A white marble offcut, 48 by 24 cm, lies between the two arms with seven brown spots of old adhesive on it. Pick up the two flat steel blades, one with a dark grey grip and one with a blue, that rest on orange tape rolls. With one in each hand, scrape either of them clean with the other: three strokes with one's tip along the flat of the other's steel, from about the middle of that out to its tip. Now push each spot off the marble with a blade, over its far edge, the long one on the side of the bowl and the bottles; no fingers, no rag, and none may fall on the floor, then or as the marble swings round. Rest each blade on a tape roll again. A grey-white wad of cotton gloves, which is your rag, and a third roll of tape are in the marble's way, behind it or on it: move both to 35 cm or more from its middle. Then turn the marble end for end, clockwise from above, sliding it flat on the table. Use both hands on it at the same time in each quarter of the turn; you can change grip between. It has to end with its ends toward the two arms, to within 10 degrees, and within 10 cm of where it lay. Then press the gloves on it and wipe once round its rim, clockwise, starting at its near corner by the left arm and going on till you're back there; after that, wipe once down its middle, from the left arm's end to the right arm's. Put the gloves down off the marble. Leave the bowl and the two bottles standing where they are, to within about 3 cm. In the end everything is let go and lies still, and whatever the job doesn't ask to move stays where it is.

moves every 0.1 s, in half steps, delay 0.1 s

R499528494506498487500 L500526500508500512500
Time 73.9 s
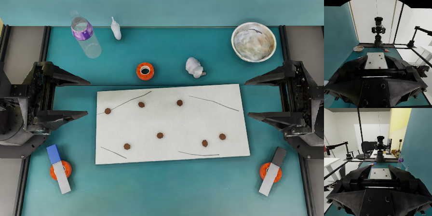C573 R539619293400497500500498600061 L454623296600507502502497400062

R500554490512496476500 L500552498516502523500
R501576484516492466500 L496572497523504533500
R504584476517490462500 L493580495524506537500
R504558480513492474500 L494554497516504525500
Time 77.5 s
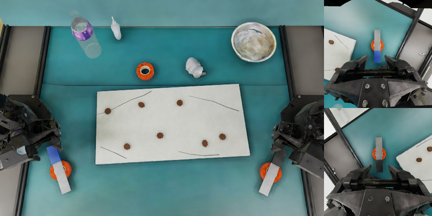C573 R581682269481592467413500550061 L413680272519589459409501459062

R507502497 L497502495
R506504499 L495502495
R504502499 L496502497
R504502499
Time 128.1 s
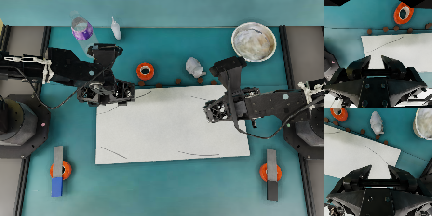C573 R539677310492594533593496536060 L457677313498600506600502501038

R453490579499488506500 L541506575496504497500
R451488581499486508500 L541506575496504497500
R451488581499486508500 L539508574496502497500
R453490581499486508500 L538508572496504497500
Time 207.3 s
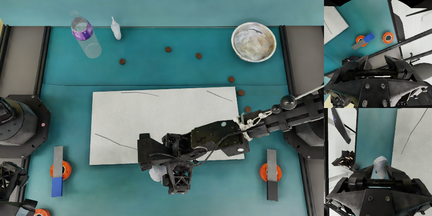C573 R492681258460587470489527596042 L403664245499600500457499410061

R422474527491506515490
R420472528491506515490
R412472525491504515490
R401470529489504514490
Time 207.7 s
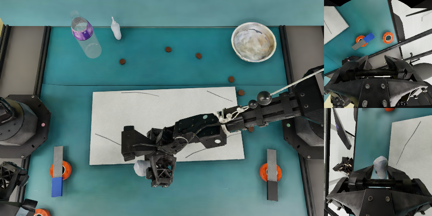C573 R481683262457584467489531594042 L403664245499600500457499410061

R422466527491506515490
R422466529491506515490
R412464529491504517490
R401466531491504517490
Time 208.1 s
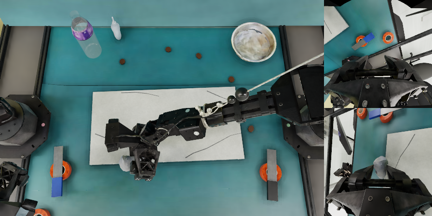C573 R470684265454582464489535593042 L403664245499600500457499410061

R424464529493506515490
R423462531493506515490
R411460531491504517490
R401458533491504519490
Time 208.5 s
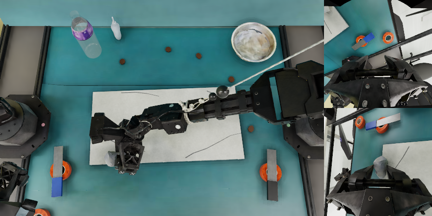C573 R459686268452579462489538592042 L403664245499600500457499410061

R425456533493504515490
R440470530493504515490
R449484521496504513490
R454494518496504513490
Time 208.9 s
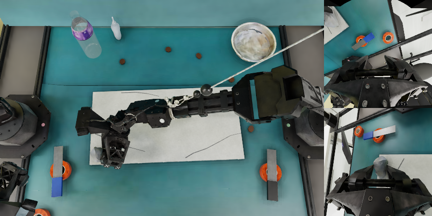C573 R449687271449575459488541590042 L403664245499600500457499410061

R466500520498502510490
R476502522501502508490
R483504525501504506490
R490508523501504504490
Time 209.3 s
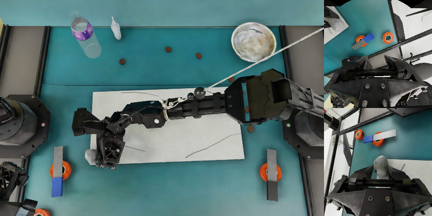C573 R445689270446573457487543589042 L403664245499600500457499410061

R491508527
R493512525
R495516526
R495522526
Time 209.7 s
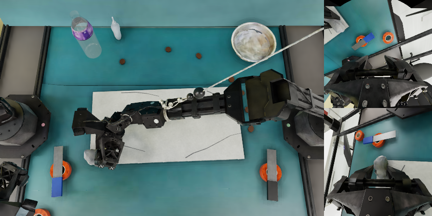C573 R444689270445572457486543589042 L403664245499600500457499410061

R495524526
R498522524
R499522526
R500522524
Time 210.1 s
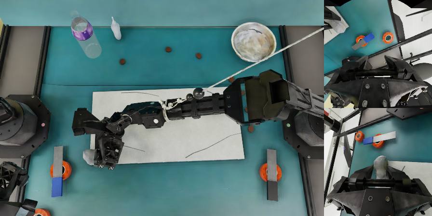C573 R443689270444571457486543589041 L403664245499600500457499410061

R500520522
R499522526
R500522524
R500522522
R500520524
R501522527
R500522524
R499520526
R499520526
R499522526
R502522523
R501522527
R500520522
R500522522511504498490
R500524522517508497490
R502524523527510497490
R502526523535510496490
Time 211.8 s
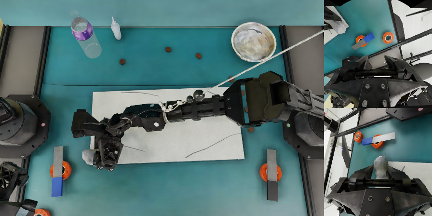C573 R443689270443573462488538592041 L403664245499600500457499410061

R506530521537510497490
R506528521539512497490
R506528521533510496490
R509528520527506495490
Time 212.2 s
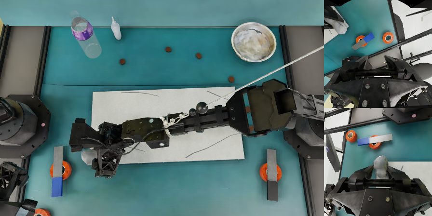C573 R442690270440578481495520598041 L403664245499600500457499410061

R508526544518504493490
R506526568509502494490
R505526596504504491490
R504528623502508490490
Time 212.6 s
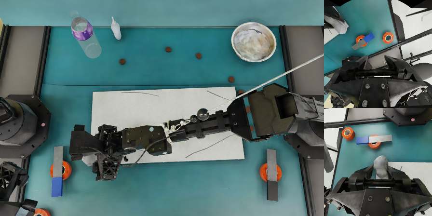C573 R442690270440579487493511599041 L403664245499600500457499410061

R504528625501510492490
R503530641501512492490
R504526647501512492490
R506526627501512492490
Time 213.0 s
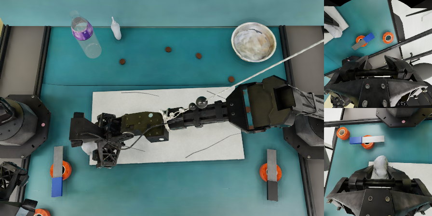C573 R441690280440579486492511599041 L403664245499600500457499410061

R505526631501512494490
R505528633501510496490
R505526621501510496490
R506528633501512496490
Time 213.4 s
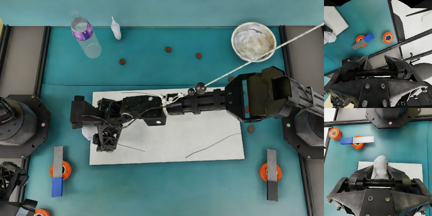C573 R441690291440579487492510599041 L403664245499600500457499410061

R507526640501512496490
R508526625501512496490
R511528632501512496490
R510524636500510498490
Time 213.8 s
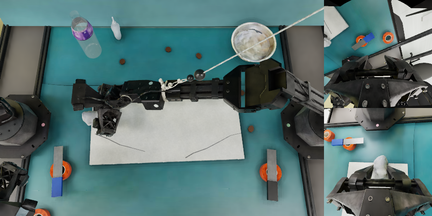C573 R440690302439578487493510599041 L403664245499600500457499410061

R542528615501510486490
R576530597501510474490
R572534576501508474490
R579530557501506472490
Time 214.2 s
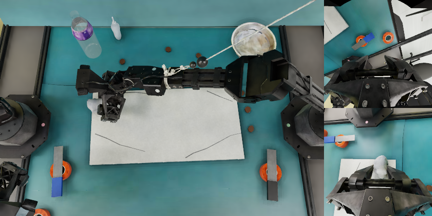C573 R444690312442581488494510599041 L403664245499600500457499410061

R591532545500506467490
R588532540499506469490
R591532535499504469490
R603534529500504467490
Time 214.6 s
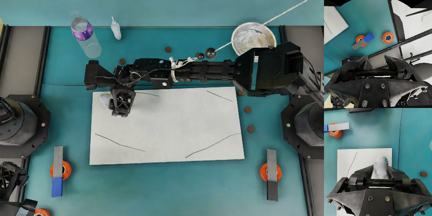C573 R454690315452587489496510599041 L403664245499600500457499410061

R592532529499504471490
R595534527499504473490
R601532524498504475490
R594532521498504477490
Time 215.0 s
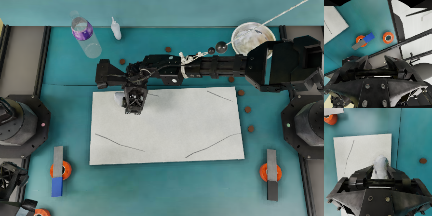C573 R467691317462592490497510599041 L403664245499600500457499410061

R596532521498502477490
R600530520500502480490
R590530518499502482490
R590526520499502484490
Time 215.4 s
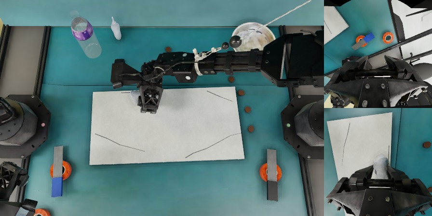C573 R480692318469595490498510599038 L403664245499600500457499410061

R592518519500502488464
R583518515500504490464
R585518515498504489464
R500500500500500500490
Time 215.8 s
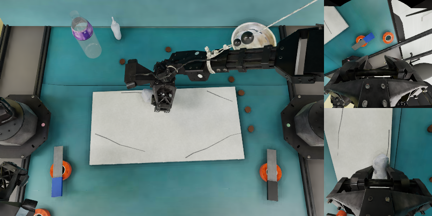C573 R490693318473596490497510599036 L403664245499600500457499410061

R500500500
R494502501
R490502500
R490502500
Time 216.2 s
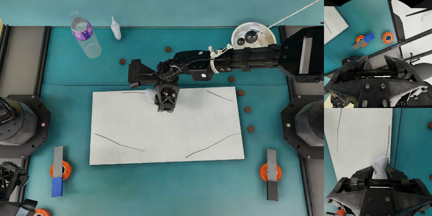C573 R491693319473596490497510600036 L403664245499600500457499410061

R492502501
R492504499
R492502501
R492476499
R492450499
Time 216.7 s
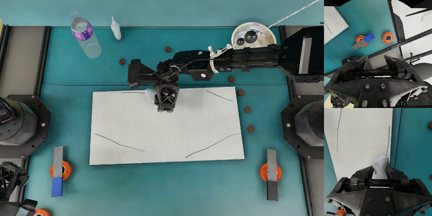C573 R491693319474596490497510599036 L403664245499600500457499410061

R469440478502500502490
R444434463505502507490
R431434457506500513490
R430450451506500513490
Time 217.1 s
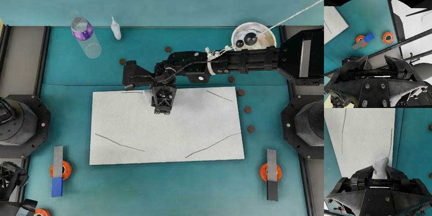C573 R489689315477597491498509600036 L403664245499600500457499410061

R425462452506502513490
R423464452506502513490
R422464447504502513490
R420462447504502513490
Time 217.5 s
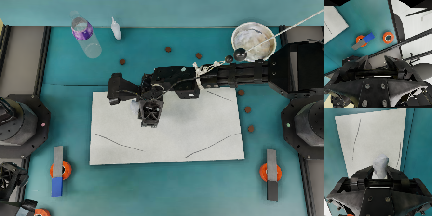C573 R479687306475597494499506600036 L403664245499600500457499410061

R420460447506502513490
R420458447506502513490
R419458445505502515490
R422456447505502515490
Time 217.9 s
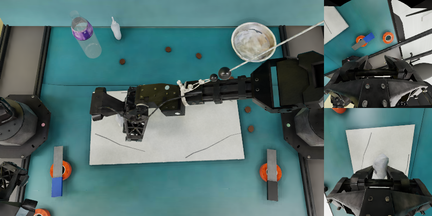C573 R468687296474596497500503600036 L403664245499600500457499410061

R422466445503502515490
R422474447503502515490
R441472465501502514490
R461476481501502514490
